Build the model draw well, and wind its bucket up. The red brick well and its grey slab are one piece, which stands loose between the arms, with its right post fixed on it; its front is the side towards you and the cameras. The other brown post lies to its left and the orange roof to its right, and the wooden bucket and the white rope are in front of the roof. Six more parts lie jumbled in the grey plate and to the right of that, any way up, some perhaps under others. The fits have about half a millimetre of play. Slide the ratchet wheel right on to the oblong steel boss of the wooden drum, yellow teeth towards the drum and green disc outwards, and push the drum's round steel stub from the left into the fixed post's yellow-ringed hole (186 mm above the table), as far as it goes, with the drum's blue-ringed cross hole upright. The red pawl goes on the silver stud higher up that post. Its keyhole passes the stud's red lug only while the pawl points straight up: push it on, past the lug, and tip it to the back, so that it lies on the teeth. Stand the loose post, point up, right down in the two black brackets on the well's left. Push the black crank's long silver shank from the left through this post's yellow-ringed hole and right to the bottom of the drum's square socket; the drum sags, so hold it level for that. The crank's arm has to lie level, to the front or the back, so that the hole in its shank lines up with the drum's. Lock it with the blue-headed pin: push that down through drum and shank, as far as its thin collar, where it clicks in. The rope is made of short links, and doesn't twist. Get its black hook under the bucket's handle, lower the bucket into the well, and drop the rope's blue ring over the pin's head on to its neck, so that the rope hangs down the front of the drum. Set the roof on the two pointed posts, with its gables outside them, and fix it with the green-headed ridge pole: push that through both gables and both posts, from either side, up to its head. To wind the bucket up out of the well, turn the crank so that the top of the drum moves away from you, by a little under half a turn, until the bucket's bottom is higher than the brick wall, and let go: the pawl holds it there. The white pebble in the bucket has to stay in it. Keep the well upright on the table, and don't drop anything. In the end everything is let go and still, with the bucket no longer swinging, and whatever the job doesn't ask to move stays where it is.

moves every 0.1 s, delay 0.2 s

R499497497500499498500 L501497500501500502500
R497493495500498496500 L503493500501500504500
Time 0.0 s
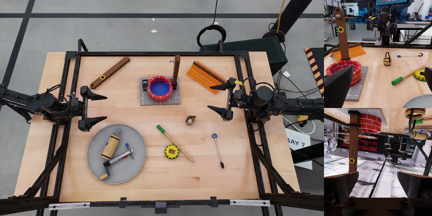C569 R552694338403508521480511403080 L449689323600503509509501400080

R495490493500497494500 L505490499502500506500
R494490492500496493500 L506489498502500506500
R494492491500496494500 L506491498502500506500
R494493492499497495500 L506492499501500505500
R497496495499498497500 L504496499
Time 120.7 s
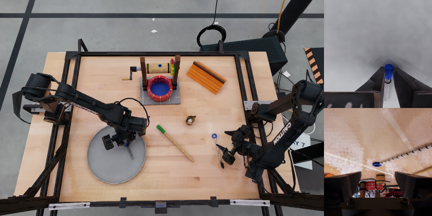C569 R571728301441565548437500422069 L465733294503594467590512541011

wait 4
L503498502502501499491
L510492509505503494491
L521482518509505488491
L529472528515508484491
L535462536520510481491
L535452543524510479491
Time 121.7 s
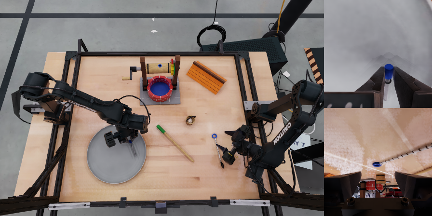C569 R571728301441565548437500422069 L470729299511596475593498537011

L534441549528509479490
L528433553531508481490
L520428555532506484490
L511426555532504486490
L502428551530501489490
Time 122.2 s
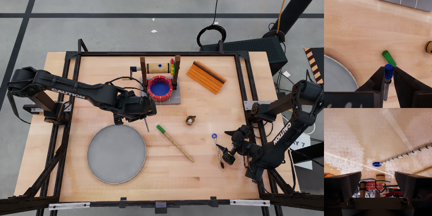C569 R571728301441565548437500422069 L487701322542590514590457509011

L495433545527499492490
L491443537523498495490
L490457527517497497490
L492474517510498499490
L496490507504499500490
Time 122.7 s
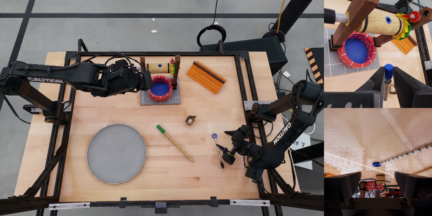C569 R571728301441565548437500422069 L487669344554567551582445484011

L499498502
hold
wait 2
L503499504502499501490
L511497512509498505490
L519495523518496510490
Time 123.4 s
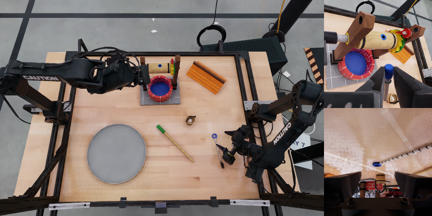C569 R571728301441565548437500422069 L485664347554563555582446482011

L525495532525494515490
L528496536528493519490
L527497535528492521490
L523499530525492520490
L516501523519492517490
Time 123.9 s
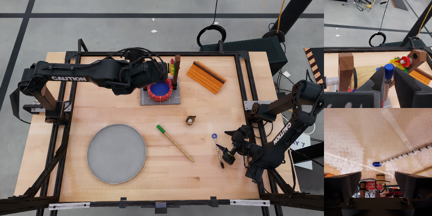C569 R571728301441565548437500422069 L497663361535549580593475474011

L510501514512495511490
L504500506505498504490
hold
hold
hold
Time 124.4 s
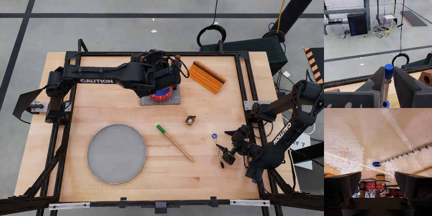C569 R571728301441565548437500422069 L503663369520534592598501479011

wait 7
L500501499
L500503498
L500505498501500500490
L500507498502500500490
L500509499
L500510500
L500510500
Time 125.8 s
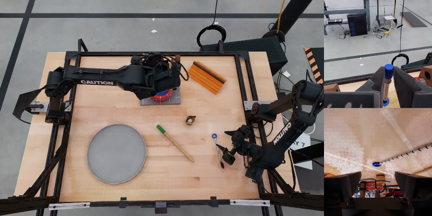C569 R571728301441565548437500422069 L503666368520533592598501479011

L500511501
L500507500
L500506500
L500508501
L500507501
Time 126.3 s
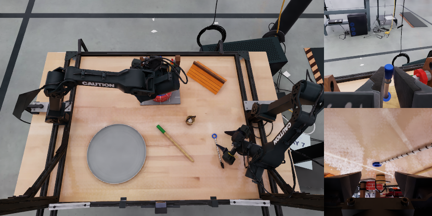C569 R571728301441565548437500422069 L502670368520533592598501479011

L500507500
L500507500
L500507500
L500505500
L500504500
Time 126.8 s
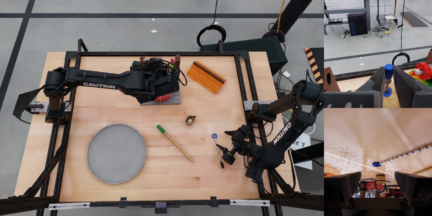C569 R570728301441565548437500422069 L502673368520533592598501479011

L501505500
L500505501
L500506501
L501505500
L500504500
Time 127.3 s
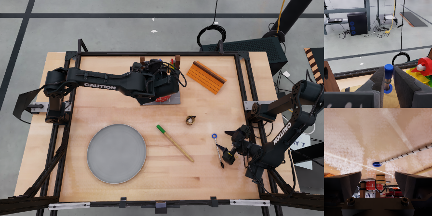C569 R570728301441565548437500422069 L502676368520533592598501479011

L500505500
L500506500
L500506500
L500505500
L501505500
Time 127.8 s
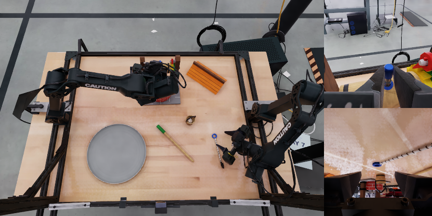C569 R570728301441565548437500422069 L502678368520533592598501479011

L501506500
L500504500
L500502500
hold
hold
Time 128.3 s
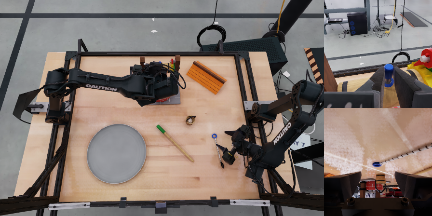C569 R570728301441565548437500422069 L502679368520532593598501479011

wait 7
L500500500500500500524
L500499500500500500524
L500498501500500500519
L500495501
L500496500
L501497499
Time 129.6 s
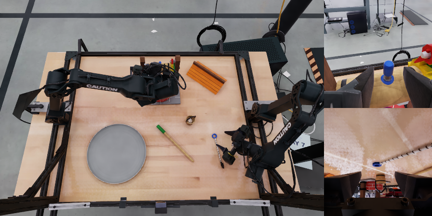C569 R571728301441565548437500422069 L502680369520533592598502479033

L500497499
L500497500
hold
hold
hold
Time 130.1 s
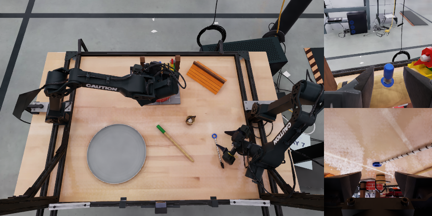C569 R571728301441565548437500422069 L502679369520533592598501479033

L500500493500502502500
L498500473500509506500
L494502448501519511500
L488505428502527515500
L479508419503532517500
L470512419504534517500
L465514427506533517500
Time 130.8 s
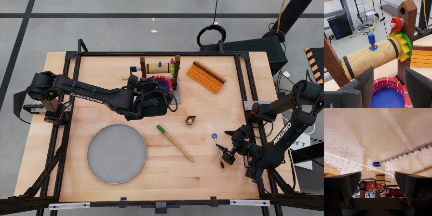C569 R571728301441565548437500422069 L498680342543537582583520447033

L464515440506530514500
L469513456506524511500
L480509474504515507500
L491504490502506503500
L498501498
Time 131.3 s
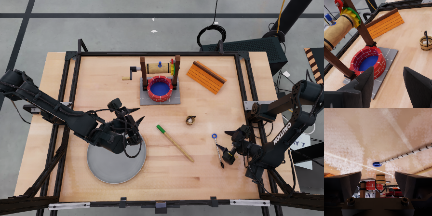C569 R571728301441565548437500422069 L483686314568544559544541420033

hold
hold
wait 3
R499501501500500501473
R498502502500499501473
R497505505501499500483
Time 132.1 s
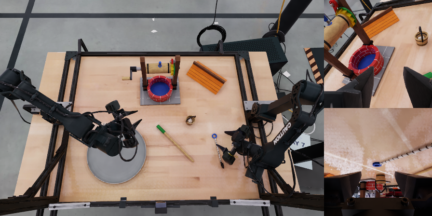C569 R570728301441565548437500422060 L482687314568544559543541420033

R495506506501499500500
R493507506
R493508506
R495506504
R496505504
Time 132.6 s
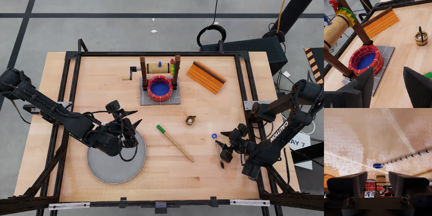C569 R568730303440564548438501422043 L482687314568544559543541420033

R496504504
R496504504
R497504502
R497503502
R497503503
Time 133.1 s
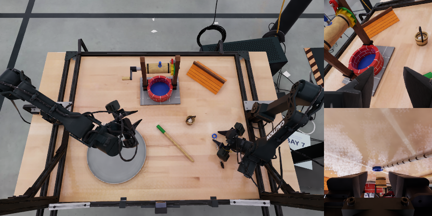C569 R566733305440564548438500422043 L482687314568544559543541420033

R497503503
R498502502
R499501501500500500460
R499500500500499500460
R500500500500499500470
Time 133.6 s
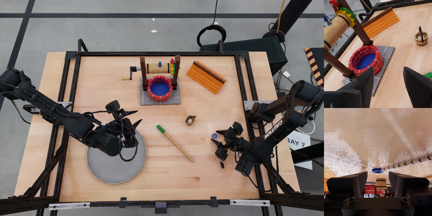C569 R565734306440564548438500422030 L482687314568544559543541420033

R500500500500500500478
R500500500500500501478
R500500500500500500478
hold
hold
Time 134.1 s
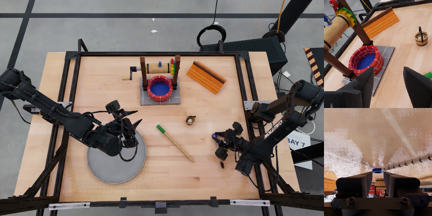C569 R565734306440564548439501421023 L482687314568544559543541420033

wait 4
R500497500
R498490496
R496480492
R496471490
R496462490
R498456493499500500490
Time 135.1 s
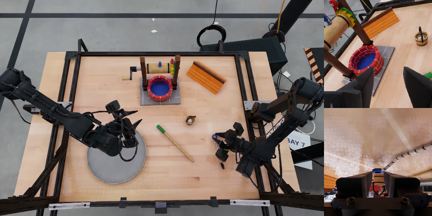C569 R564727303440564547438500421023 L482687314568544559543541420033

R500451496
R502451501
R504453504
R505459506
R505469507
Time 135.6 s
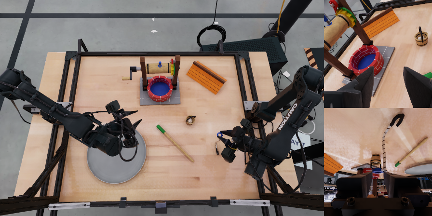C569 R564706301440565547438500421023 L482687314568544559543541420033

R503481505
R501492502
R500498500
hold
hold
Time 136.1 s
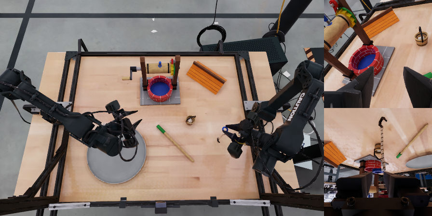C569 R565695303440565547438500421023 L482687314568544559543541420033

hold
hold
hold
hold
R499500501499500499490
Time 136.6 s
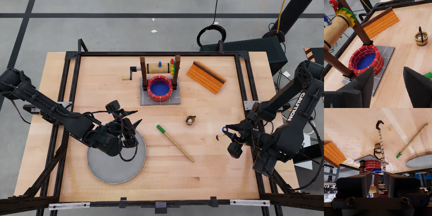C569 R565695303440565547438500421023 L482687314568544559543541420033

R497500503499500498490
R494501507499501497490
R491502510499501496490
R488503513498501496490
R486502516498501495490
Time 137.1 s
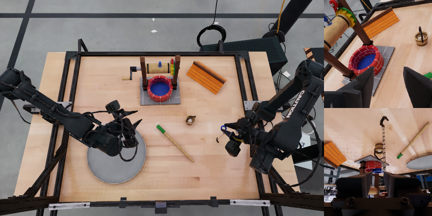C569 R563695305442567547438501422023 L482687314568544559543541420033

R484501518498500496490
R483499520498500496490
R482498523498499497490
R482496526
R482494528500498500490
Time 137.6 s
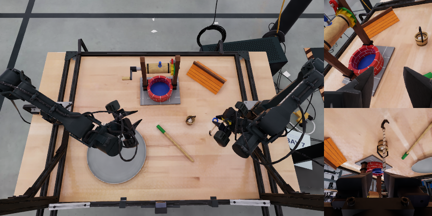C569 R556696314448573545437503423023 L482687314568544559543541420033

R483492530501498501490
R485491530501498502490
R487490530502498502490
R490489529503498503490
R492489526504498503490
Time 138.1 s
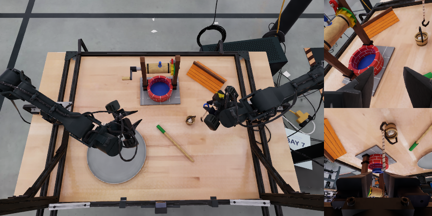C569 R547692329446572544439503421023 L482687314568544559543541420033

R495491521504499502490
R497494516503499501490
R498497510
R499499504
hold
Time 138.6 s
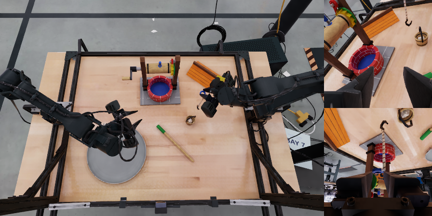C569 R544688340443568547440505420023 L482687314568544559543541420033

hold
hold
hold
hold
hold
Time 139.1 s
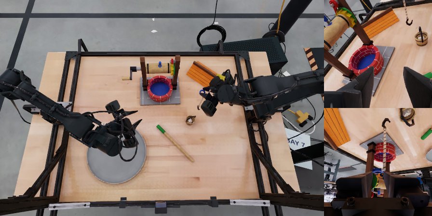C569 R544688340443568546441505420023 L482687314568544559543541420033

R496502499500498501490
R487505495499493501490
R476507491498487502490
R470507489498484503490
R472506490500484504490
R481504494501489503490
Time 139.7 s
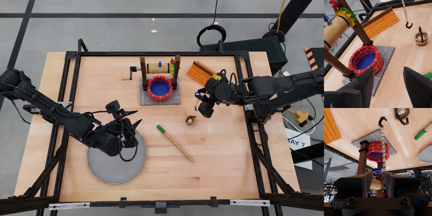C569 R537689338436567538450502413023 L482687314568544559543541420033

R492502497500495501490
hold
hold
hold
hold
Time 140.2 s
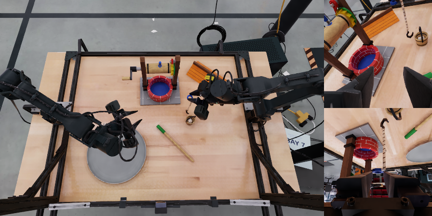C569 R531691336430565529462500408023 L482687314568544559543541420033

hold
hold
hold
hold
hold
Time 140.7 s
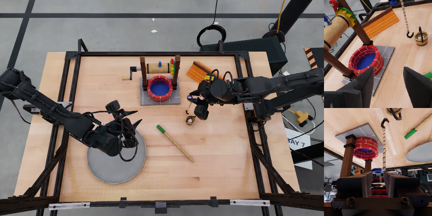C569 R531691336430565529462500408023 L482687314568544559543541420033

hold
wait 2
R501500499
R501500499
R502501497
R502500495
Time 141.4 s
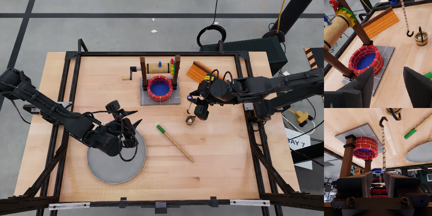C569 R531691335430565529462500407023 L482687314568544559543541420033

R504501493
R504501491
R505501490
R505500489
R505500490
